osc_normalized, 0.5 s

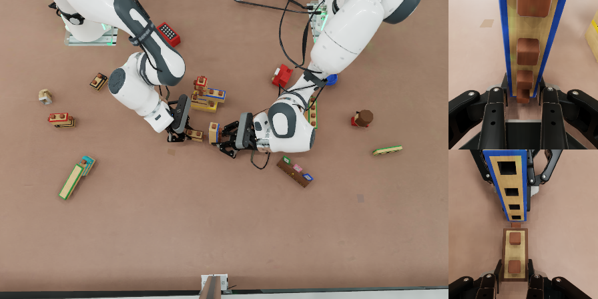R 482 -91 34, 10 49 -87, 98 -21 -1, 32. L 501 7 20, -18 -86 -48, -98 20 2, 32. Camera 885 16 1050, -32 2 -95, 1 100 2

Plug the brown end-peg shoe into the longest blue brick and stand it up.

[-0.002, 0.002, -0.001, 0.000, 0.000, 0.000, 1.00, -0.004, 0.004, -0.002, -0.005, -0.001, 0.002, 1.00]
